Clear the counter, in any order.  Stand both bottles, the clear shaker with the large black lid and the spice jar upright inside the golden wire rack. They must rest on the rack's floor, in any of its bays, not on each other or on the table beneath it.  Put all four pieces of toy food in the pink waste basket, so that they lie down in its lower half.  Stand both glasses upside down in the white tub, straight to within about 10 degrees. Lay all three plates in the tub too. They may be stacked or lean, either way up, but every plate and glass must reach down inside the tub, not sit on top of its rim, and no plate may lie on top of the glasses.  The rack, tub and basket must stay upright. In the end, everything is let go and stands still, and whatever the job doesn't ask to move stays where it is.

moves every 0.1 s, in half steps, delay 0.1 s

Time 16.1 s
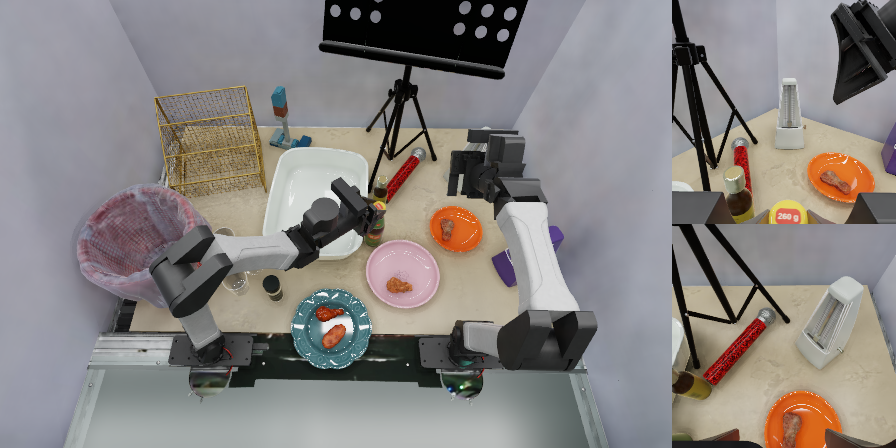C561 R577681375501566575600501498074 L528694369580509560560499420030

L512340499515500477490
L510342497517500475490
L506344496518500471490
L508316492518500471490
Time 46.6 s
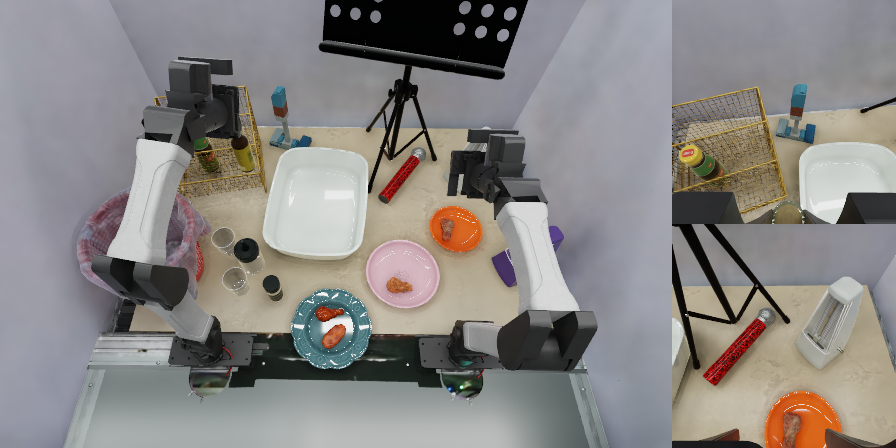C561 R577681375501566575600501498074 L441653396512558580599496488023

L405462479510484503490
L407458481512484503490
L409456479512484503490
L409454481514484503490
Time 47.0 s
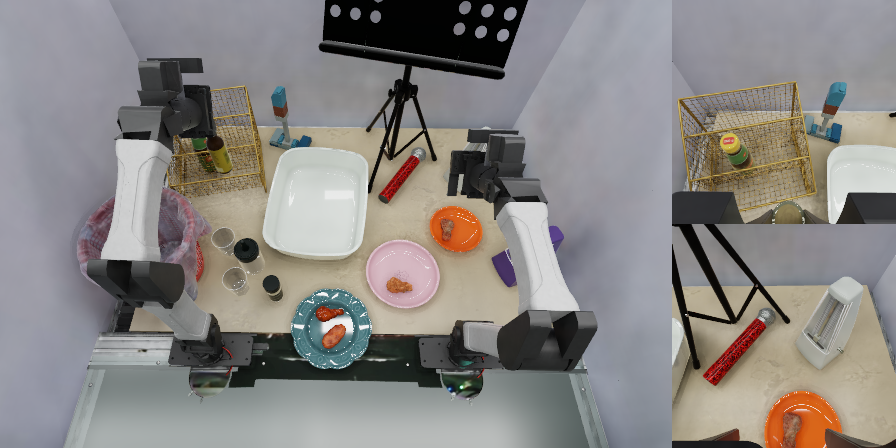C561 R577681375501566575600501498074 L428654396504560580600497497023

L409452485514484505490
L413452487514486505490
L412456495514486505490
L410470503512486505490
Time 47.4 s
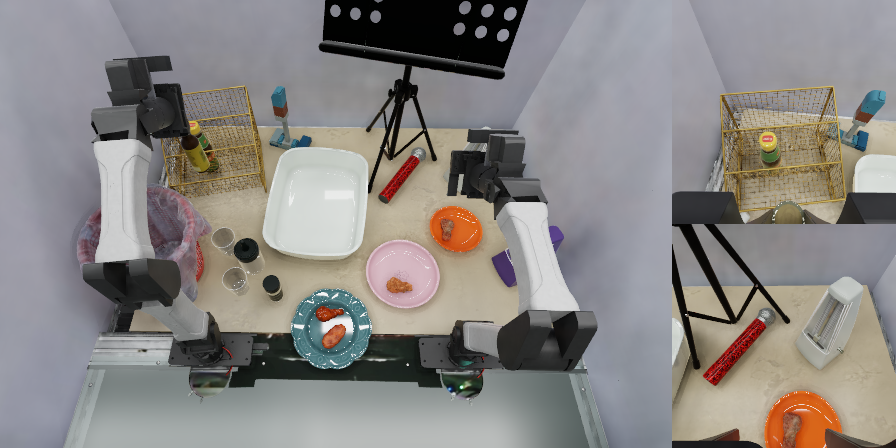C561 R577681375501566575600501498074 L413653395495559580600497508023

L420482509508488506490
L431498526508490506490
L442502535508492506490
L457496526508496506490
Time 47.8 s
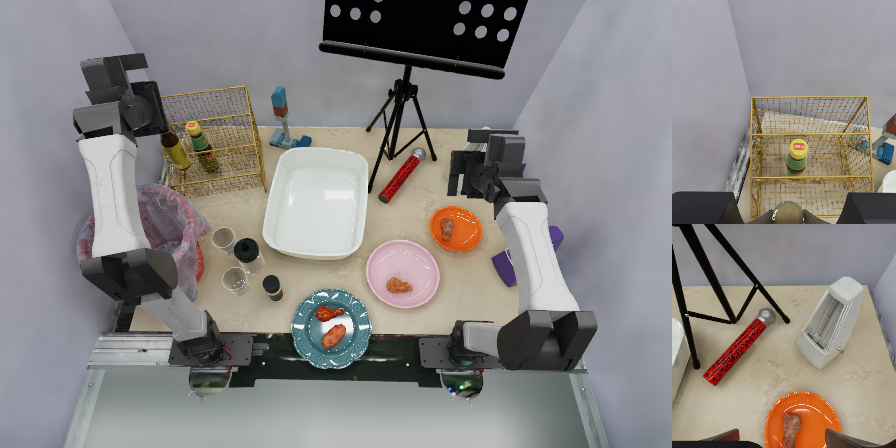C561 R577681375501566575600501498074 L401653397488559580599497516023

L471506520506498504490
L479502521508500506490
L483508519508500504490
L484520509
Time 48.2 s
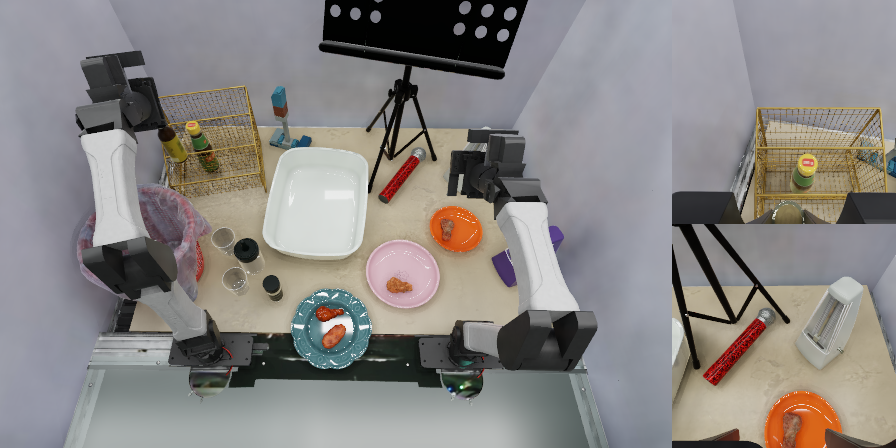C561 R577681375501566575600501498074 L397655404486555582598498518023

L486528505
L486522501
L486516499
L488512497
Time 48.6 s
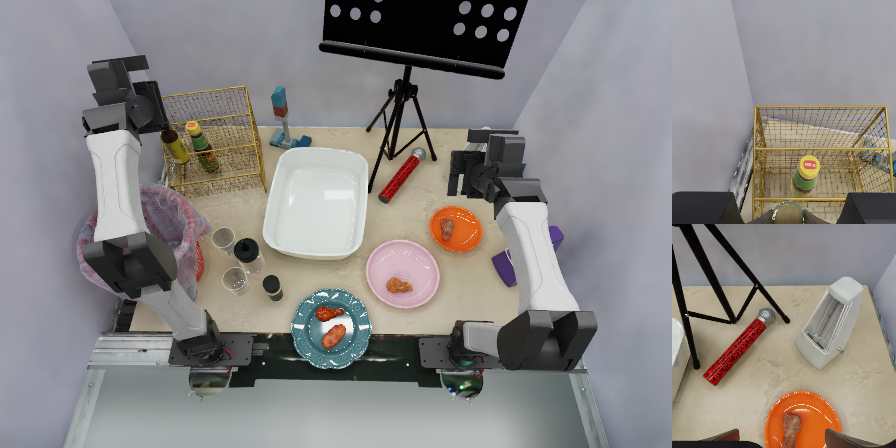C561 R577681375501566575600501498074 L396660406487556582598497518023

L488512495
L488510495
L488504493
L489494491504498504490
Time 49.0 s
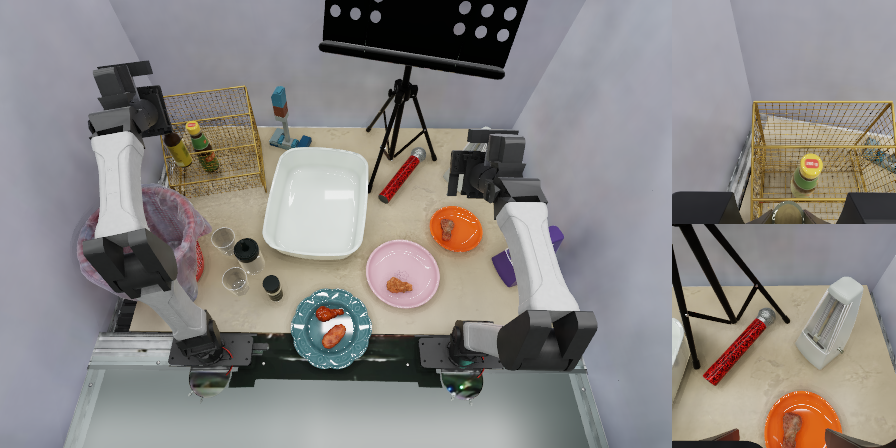C561 R577681375501566575600501498074 L396664407487557581598497518023

L489488489506498504490
L489486489506498504490
L489486487504498504490
L489482487506498504490
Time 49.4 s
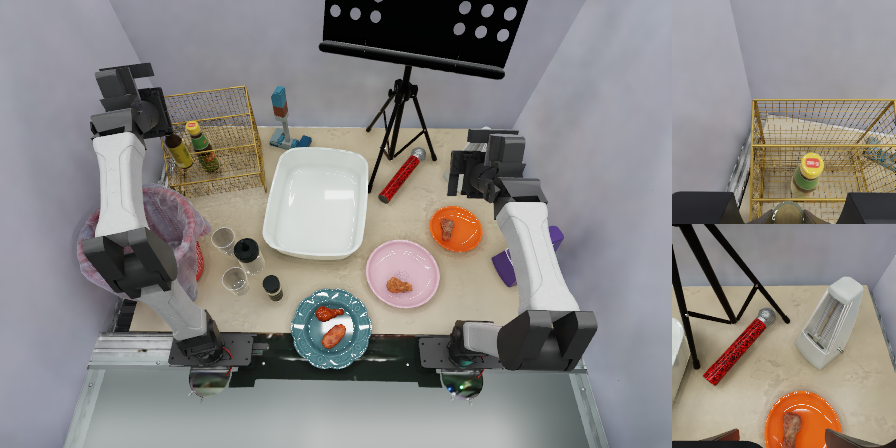C561 R577681375501566575600501498074 L396666407487558581598497518023

L489482487506498504490
L489482487506498504490
L489482487506498504490
L489480487506498504490
L489480487506498506490
L489480487506498506490
L489480487506498504490
L489480487506498504490
L489480487506498504490
L489480487506498504490
L489480487506498504490
L489480487506498504490
L493478488506500504490
L495476490506500504490
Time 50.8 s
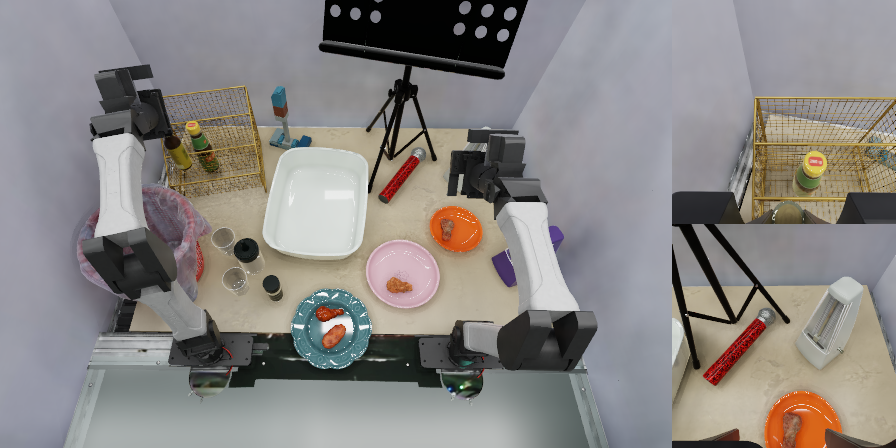C561 R577681375501566575600501498074 L395667407486558580598497519023

L500480492506500504490
L500482494
L500484492
L500482492
